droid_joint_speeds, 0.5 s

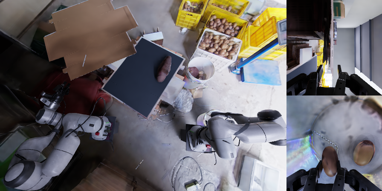R joints -75 73 6 -133 8 190 -56, 111 -681 56, -2 28 -96, -42 -88 -24, 37. L joints -5 -62 97 -158 -35 131 40, 299 724 623, 94 -35 3, -3 0 100, 40. Camera 24 10 1466, 26 6 -96, 10 -99 -4

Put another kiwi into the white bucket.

[-0.01, 0.00, 0.01, 0.00, 0.03, 0.01, -0.03, 0.58, 0.00, 0.00, 0.00, 0.00, 0.00, 0.00, 0.00, 0.55]
